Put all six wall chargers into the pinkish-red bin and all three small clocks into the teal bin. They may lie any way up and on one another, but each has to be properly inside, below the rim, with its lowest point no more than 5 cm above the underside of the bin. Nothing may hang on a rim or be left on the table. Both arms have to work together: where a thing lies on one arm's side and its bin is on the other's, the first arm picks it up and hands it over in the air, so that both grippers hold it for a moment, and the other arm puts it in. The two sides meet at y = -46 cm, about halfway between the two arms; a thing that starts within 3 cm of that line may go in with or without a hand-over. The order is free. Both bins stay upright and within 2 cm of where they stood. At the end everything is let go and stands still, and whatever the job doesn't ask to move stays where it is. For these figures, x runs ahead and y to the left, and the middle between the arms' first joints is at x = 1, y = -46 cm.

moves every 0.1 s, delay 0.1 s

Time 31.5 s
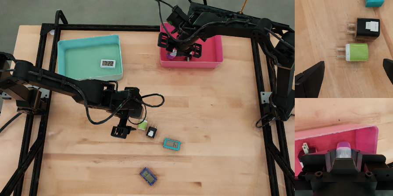C572 R529717367467594504406467511028 L495709297548587488475501403071

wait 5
R500501500500500500518 L503506499
R500501500500500500518 L507511498
R500500500500500500515 L512523497
L516530497
R501492500 L513524497
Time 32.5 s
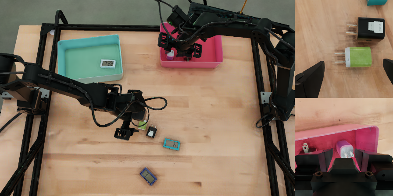C572 R529717367467594504406467511044 L499717296548587488474501403071

R503484500 L509514498
R503464494500499504500 L504506500500500500460
R504448490500498509500 L501504500500500500460
R496448471501497518509 L500501500500500500460
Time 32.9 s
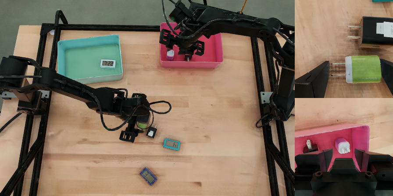C572 R530704365462592504408461510044 L501721295548587488474500403051

R489456455501496525509 L500501500501500500460
R483465443501495528505 L500493501500500500460
R481468441502495529500 L501484503500500500460
R478479449501496524500 L504470518500497494490
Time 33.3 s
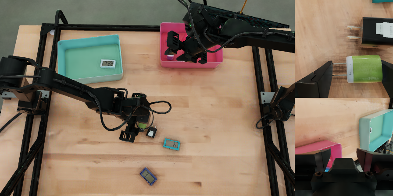C572 R523688345431572503428431504053 L501719296548587488475501403051

R477488459501498518500 L505460530499495489490
R481497478501499510500 L508460543498493481490
R484504491500500505500 L510463551498491475490
R492503500 L510470556497491473490
